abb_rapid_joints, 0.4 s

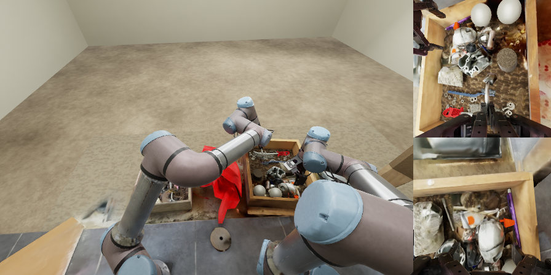R joints 65 -88 120 -117 -92 -105, 440 -364 115, -8 2 -100, -99 15 8, 82. L joints 48 -48 64 -117 -113 -41, 623 -213 155, -12 -41 -90, 1 91 -42, 6. Camera -47 60 922, 69 4 -72, 4 -100 -2
T_ROB_R: MoveAbsJ [65.1,-88.1,119.7,-117.0,-91.8,-105.4], vmax, fine, tool0;
T_ROB_R: g_MoveTo 81.5;
T_ROB_L: MoveAbsJ [48.1,-48.0,63.9,-116.7,-112.8,-41.2], vmax, fine, tool0;
T_ROB_L: g_MoveTo 6.4;

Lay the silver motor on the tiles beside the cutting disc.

T_ROB_R: MoveAbsJ [65.1,-89.2,122.5,-118.4,-92.1,-105.1], vmax, fine, tool0;
T_ROB_R: g_MoveTo 82.0;
T_ROB_L: g_MoveTo 0.2;
